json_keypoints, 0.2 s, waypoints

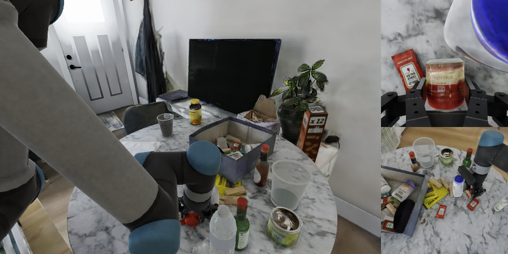R 438 -154 28, 7 23 -97, 50 -85 -17, 43. Camera 150 -422 551, 67 59 -46, 64 -77 -5
{"arm": {"points": [430.2, -182.5, 144.7, 422.8, -127.7, 33.6, 454.1, -181.0, 23.0]}}

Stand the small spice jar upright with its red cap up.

{"arm": {"points": [430.6, -182.2, 144.7, 433.1, -144.4, 30.2, 444.5, -163.7, 26.4]}}
